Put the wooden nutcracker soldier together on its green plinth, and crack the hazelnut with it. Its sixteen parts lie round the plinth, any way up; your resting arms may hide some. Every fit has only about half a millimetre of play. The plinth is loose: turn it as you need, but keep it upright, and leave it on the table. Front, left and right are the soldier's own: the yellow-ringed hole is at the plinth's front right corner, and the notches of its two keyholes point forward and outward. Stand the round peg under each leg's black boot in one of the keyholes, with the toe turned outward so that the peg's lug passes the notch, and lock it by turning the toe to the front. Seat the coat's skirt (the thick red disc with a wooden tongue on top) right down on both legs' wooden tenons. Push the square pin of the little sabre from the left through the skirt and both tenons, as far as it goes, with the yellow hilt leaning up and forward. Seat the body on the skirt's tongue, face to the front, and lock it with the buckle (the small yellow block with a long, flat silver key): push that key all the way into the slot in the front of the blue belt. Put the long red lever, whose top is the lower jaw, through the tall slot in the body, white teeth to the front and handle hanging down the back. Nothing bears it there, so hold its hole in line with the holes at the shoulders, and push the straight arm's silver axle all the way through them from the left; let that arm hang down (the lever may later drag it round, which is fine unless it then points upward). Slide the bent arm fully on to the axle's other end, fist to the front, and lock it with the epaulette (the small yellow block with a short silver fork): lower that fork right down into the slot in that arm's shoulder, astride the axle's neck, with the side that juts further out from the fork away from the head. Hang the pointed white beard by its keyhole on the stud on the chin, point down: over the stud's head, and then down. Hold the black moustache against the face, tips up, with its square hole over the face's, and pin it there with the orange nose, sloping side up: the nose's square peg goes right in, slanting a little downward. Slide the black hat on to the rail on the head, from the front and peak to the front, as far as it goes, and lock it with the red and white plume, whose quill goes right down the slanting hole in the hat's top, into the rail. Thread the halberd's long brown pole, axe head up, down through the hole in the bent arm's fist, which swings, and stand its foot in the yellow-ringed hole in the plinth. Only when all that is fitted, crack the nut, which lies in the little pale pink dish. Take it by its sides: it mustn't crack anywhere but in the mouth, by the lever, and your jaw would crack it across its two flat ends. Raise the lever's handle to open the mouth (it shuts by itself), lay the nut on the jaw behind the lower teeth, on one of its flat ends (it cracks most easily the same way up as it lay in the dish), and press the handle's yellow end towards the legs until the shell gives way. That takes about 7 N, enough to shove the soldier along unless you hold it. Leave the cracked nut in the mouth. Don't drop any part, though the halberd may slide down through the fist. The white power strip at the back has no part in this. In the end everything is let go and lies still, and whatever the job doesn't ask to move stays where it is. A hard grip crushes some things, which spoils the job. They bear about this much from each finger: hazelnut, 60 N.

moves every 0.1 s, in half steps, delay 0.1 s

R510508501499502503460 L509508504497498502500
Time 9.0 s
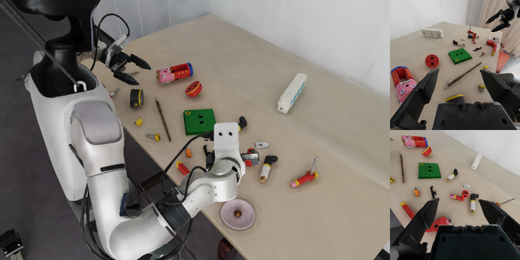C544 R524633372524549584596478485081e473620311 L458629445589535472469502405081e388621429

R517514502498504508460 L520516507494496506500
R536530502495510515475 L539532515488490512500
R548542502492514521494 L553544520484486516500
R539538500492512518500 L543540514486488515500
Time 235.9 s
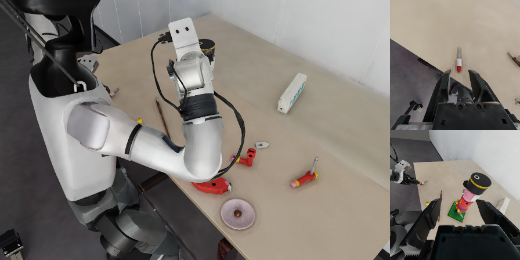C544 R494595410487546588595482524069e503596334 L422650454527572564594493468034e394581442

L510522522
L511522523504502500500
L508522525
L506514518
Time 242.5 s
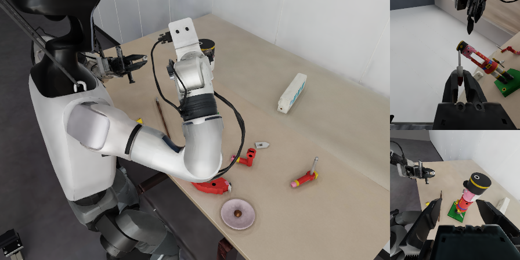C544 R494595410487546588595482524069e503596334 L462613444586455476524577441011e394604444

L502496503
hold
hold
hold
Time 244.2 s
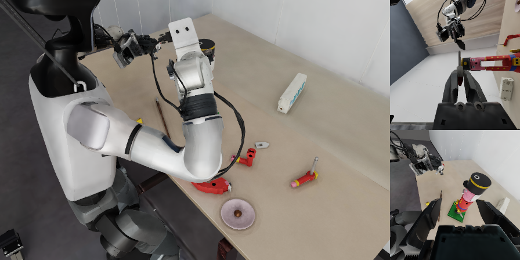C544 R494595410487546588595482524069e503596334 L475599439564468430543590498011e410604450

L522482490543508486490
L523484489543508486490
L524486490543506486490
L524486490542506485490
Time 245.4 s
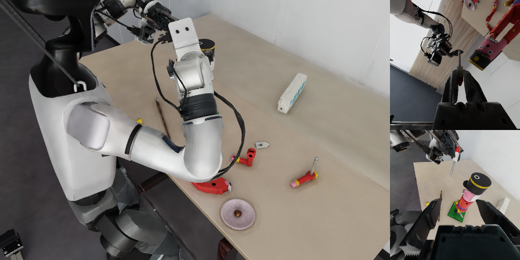C544 R494595410487546588595482524069e503596334 L487585433552517416569551552011e426588451

L525488492543502486490
L527488491544502488490
L528486493546500487490
L528486493546500487490
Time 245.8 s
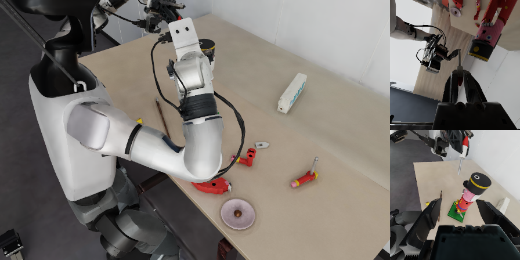C544 R494595410487546588595482524069e503596334 L491581431552531421573532560011e428581450

L529486495548498486490
L529486495548498486490
L529488495546498487490
L527492496542498489490
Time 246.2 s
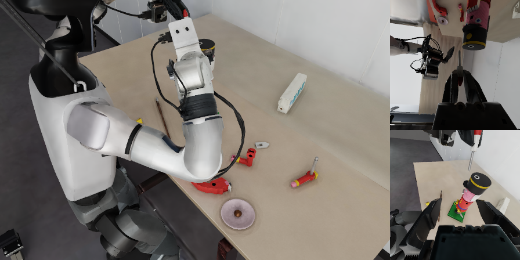C544 R494595410487546588595482524069e503596334 L495576429556546431575507566011e429573448

L526496497537496492490
L521500500528496493490
L518506499522498494490
L515510498519498496490
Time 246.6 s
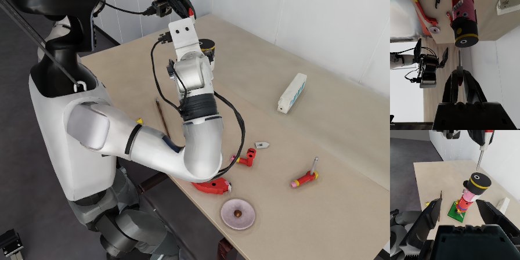C544 R494595410487546588595482524069e503596334 L498575428560556442574490566011e430568445

L513506499514498496490
L511506498510500497490
L509506499505500497490e498484492
L506506499e498484492
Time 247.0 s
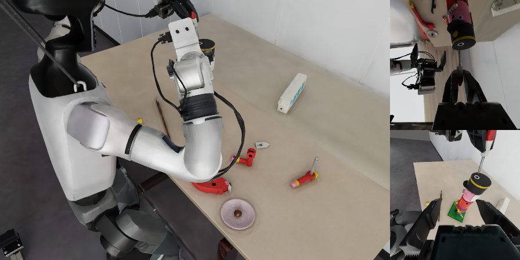C544 R494595410487546588595482524069e503596334 L500577428561558446574485566011e429567445

L504502500
L505502501
L505496501
L505496501
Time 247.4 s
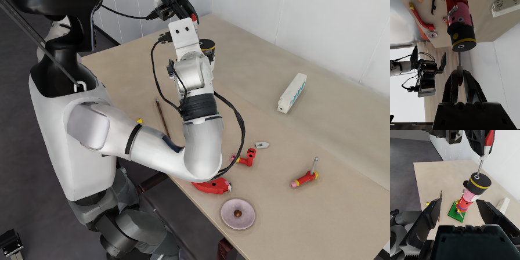C544 R494595410487546588595482524069e503596334 L500578428560558445574486566011e429566444

L505494501
L503494501
L503496501
hold
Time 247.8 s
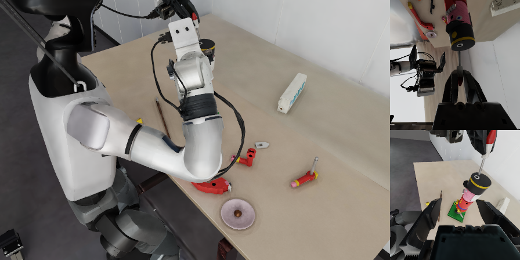C544 R494595410487546588595482524069e503596334 L500577428561558446573485566011e429566444

hold
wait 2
L498502501
L498504501499504498490
L498508501495506496490
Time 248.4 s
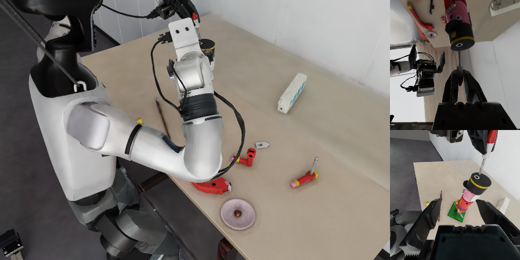C544 R494595410487546588595482524069e503596334 L500577428561558446573484566011e429566444

L497512502494508494490
L497508502494506494490e492500502
L497502495494508494490e494494497
L498504497495504499490
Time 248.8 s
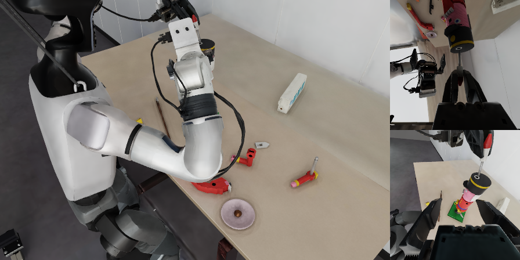C544 R494595410487546588595482524069e503596334 L500579428561555443576482563011e428567445

L500506500
hold
hold
hold
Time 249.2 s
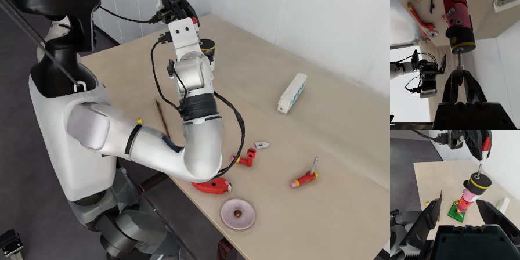C544 R494595410487546588595482524069e503596334 L500580428560554442576484563011e428567445

L498496501
L497494499
L498494501500496500490
L498496504500492500490
L499500505501490502490
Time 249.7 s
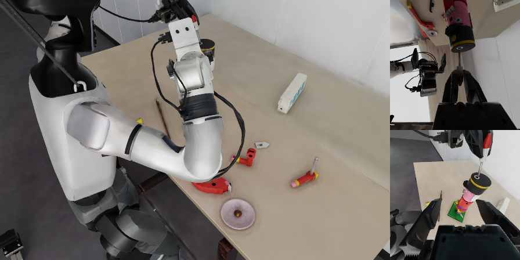C544 R494595410487546588595482524069e503596334 L500579428561554442575483564011e428566444

L498504504499492503490
L499504503
Le494490494
Le497490495
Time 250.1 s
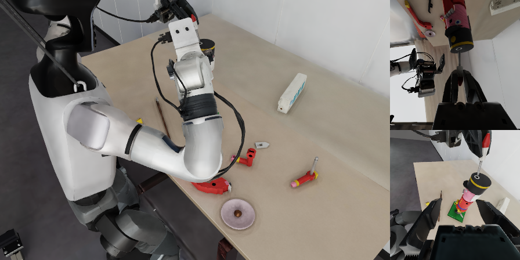C544 R494595410487546588595482524069e503596334 L499579429563554445572484567011e426566444

hold
L501506502
hold
hold
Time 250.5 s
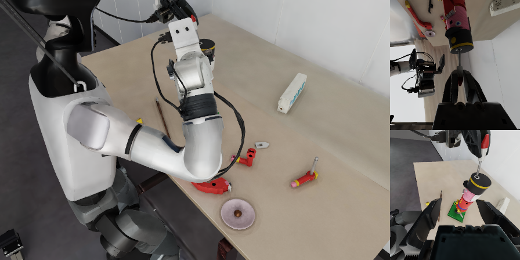C544 R494595410487546588595482524069e503596334 L499579430563554445572484567011e426565444

hold
L501498497502502499490
L501498497502506499490
L499500498503508501490
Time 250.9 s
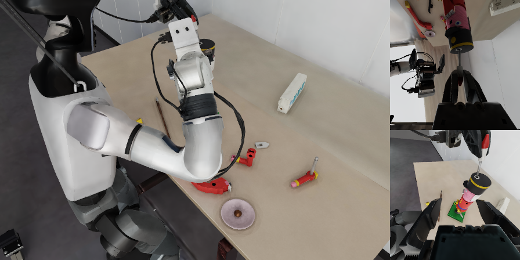C544 R494595410487546588595482524069e503596334 L500579429563554445573483567011e426565444

L497502499501510502490
L499506503502506503490
L500504504
L500504504
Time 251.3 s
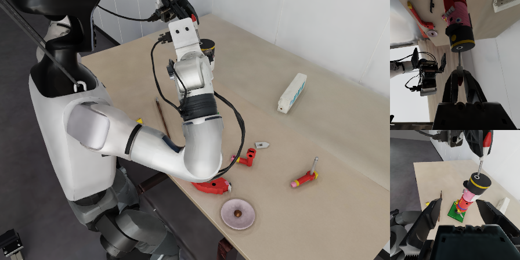C544 R494595410487546588595482524069e503596334 L500578429561554442576484563011e428565444

L498504504
L499504503
L498504501
hold
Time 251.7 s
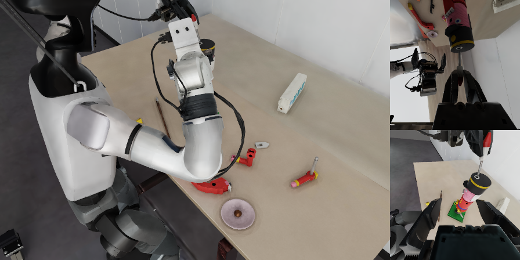C544 R494595410487546588595482524069e503596334 L500579429560555442576484563011e428565443

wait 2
L500502500500498500490
L500502500500496500490
L498500501
L499498503499494498490
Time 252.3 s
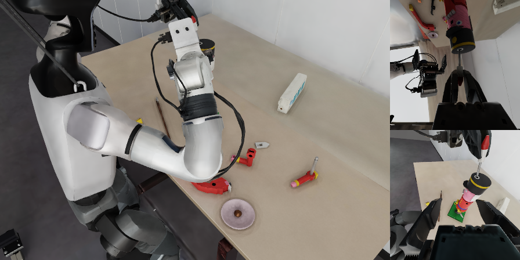C544 R494595410487546588595482524069e503596334 L499579429560556443576484563011e428565444

L501496502
hold
L501496497
hold
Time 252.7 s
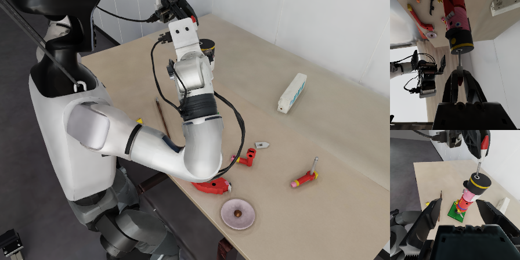C544 R494595410487546588595482524069e503596334 L499579429562555444574484565011e427565444

hold
hold
hold
hold
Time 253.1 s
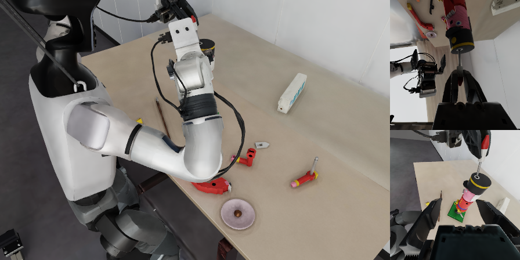C544 R494595410487546588595482524069e503596334 L499579429562555444574484565011e427565444

L500500500
L500502500
L501504502
L503506501502502499490
L503510501
L504512502
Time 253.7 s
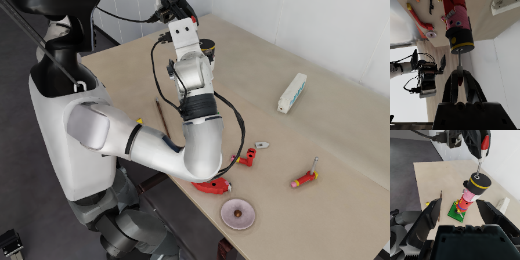C544 R494595410487546588595482524069e503596334 L499579429562555444574483565011e427565444

L504516502
L505518501
L504520500e502496496
L505520501e502494496
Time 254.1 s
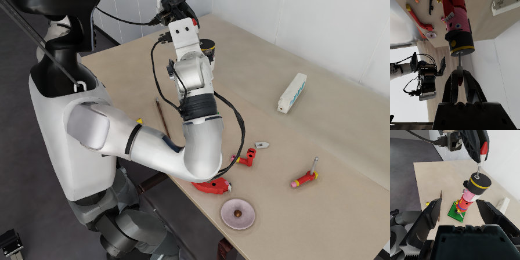C544 R494595410487546588595482524069e503596334 L500582429562555444574482565011e427565444

L504520500
L505522501
L504522500
L505522501
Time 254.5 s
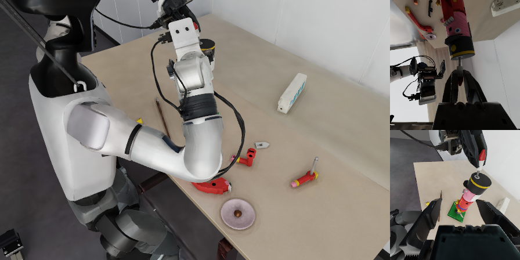C544 R494595410487546588595482524069e503596334 L501584429562555444574482565011e427565444

L504522500
L505520501
L504520500
L504518500
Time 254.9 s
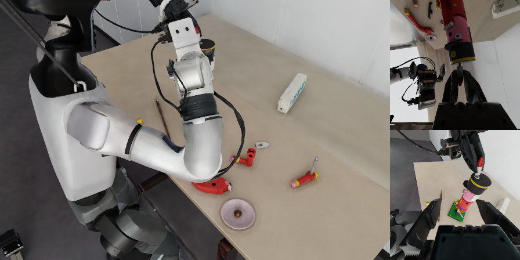C544 R494595410487546588595482524069e503596334 L501587429562555444574483565011e427566444

L503514501
L501512502
L501510502
L501508502
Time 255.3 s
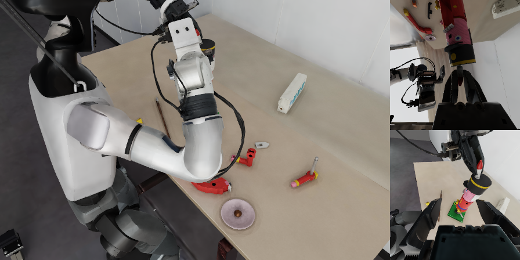C544 R494595410487546588595482524069e503596334 L502588429562554444574482565011e428567445

L501508502
L501508502
L499506503
L499506503
L499506503
L499506503
L498504501
L498504501
L498504501
L498504501501500502515
L500504500501500502515
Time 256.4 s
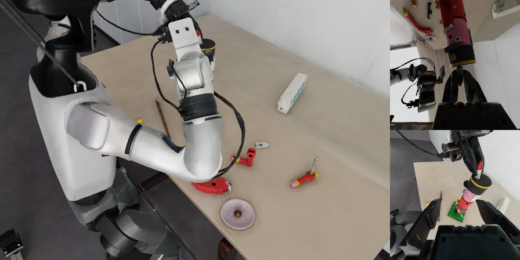C544 R494595410487546588595482524069e503596334 L502588429562554444574482565012e428567445

L500502500500500500511
L501496497
L501496497
L501496497
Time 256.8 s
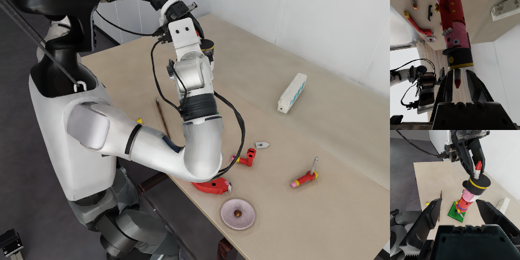C544 R494595410487546588595482524069e503596334 L502589429562555444574483565024e428567445

hold
L497494502
L493492504
L482482513
L472472523
L474468527
L479474524
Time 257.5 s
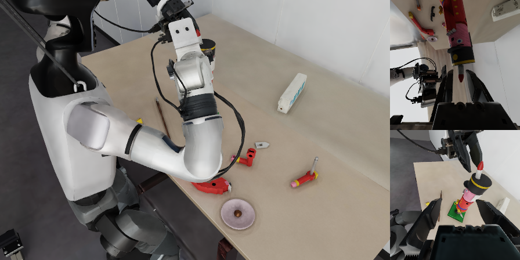C544 R494595410487546588595482524069e503596334 L498586432561555443574483565024e426567445

L488482516
L493488508
L499492505
L499492503
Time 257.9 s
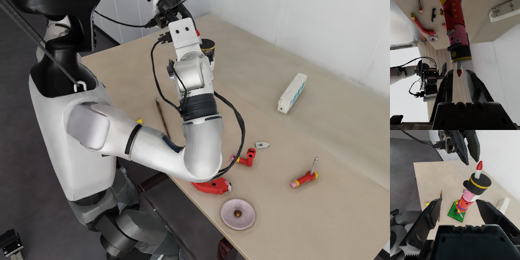C544 R494595410487546588595482524069e503596334 L496585434561555444574484565024e424566445

L499492503
L499492503
L501494502
L501496502
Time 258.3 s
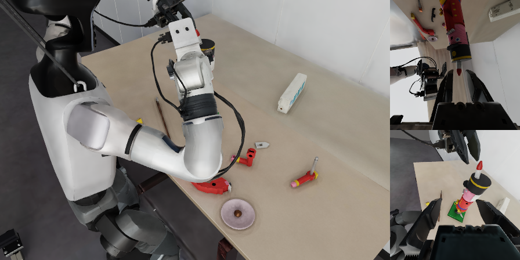C544 R494595410487546588595482524069e503596334 L496584434562555444574483565024e424566445

hold
hold
hold
hold
R504514502498502504500 L498500497500496500540
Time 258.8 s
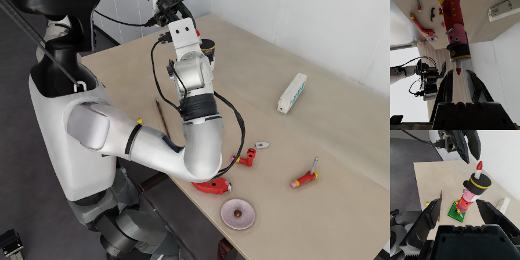C544 R494595410487546588595482524069e503596334 L496584434562555444574483565024e424566445

R506528503498504508500 L496502493498490501540
R512554505497508518500 L492508486497480502530
R516570504499514522500 L491512480496472500511
R514554504500512516500 L491514480495478503500
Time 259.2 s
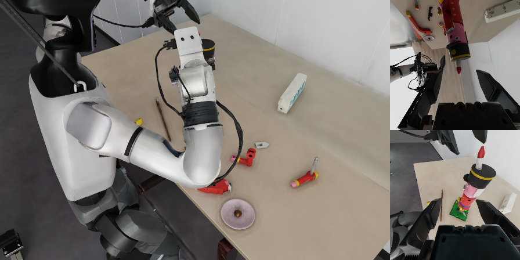C544 R495602410486547587597491521069e502600333 L495583433568554450568481571066e420566445

R513552499500514516500 L491520477495478503500
R517558493499518519500 L492520479495472503500
R514558492499516519500 L491516480494472501500
R517552485501520518500 L492520479495470503500
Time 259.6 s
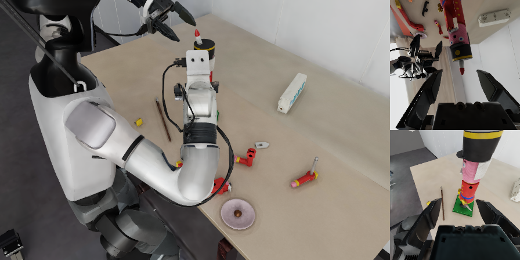C544 R498614409488547587599505511069e498609330 L494585431576552460555482582067e413566444

R521554481501524518500 L493520481495466503500
R517542481501520513500 L493518481495474503500
R517538478503522512500 L494520482495472503500
R520544470502526515500 L495522484494466501500
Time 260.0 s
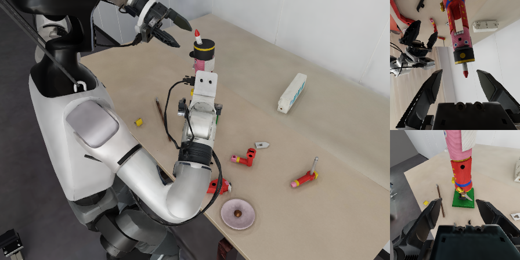C544 R501624406494547588598518497069e493615325 L493587428582551474539484591067e410566444

R515536475500522512500 L495518484496474500500
R517530469499524510500 L495522487494472501500
R519538461497528511500 L498520489496466500500
R514534464499522510500 L497518488496472500500
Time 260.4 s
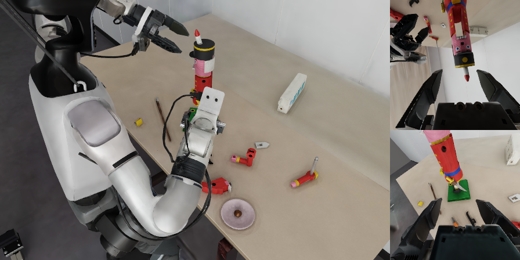C544 R505633400504549587594527481069e487618320 L492589426586550489521486597067e409566443

R515526466500522507500 L497522488494470501500
R517532458498526508500 L500526493493462500500
R514530460497524506500 L502534492492456502500
R511516471499518503500 L501536495491454501500
